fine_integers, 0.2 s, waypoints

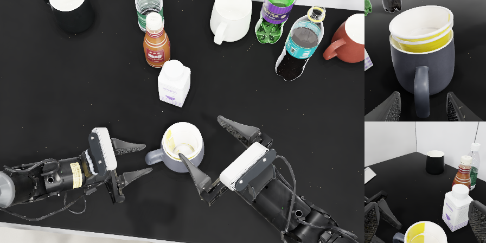R 231 -55 225, 65 73 -19, 75 -66 -1, 85. L 233 65 68, 37 -82 -44, -92 -39 -5, 44. Camera 21 -33 887, 34 3 -94, 8 -100 0
23091,-5470,22544,-19062,-8500,-15672,8503,23268,6478,6820,18792,-12860,12214,4391

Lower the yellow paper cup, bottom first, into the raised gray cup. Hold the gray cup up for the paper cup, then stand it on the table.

23125,-5474,22555,-18989,-8497,-15704,8492,22041,9044,9946,18909,-12802,12138,4368
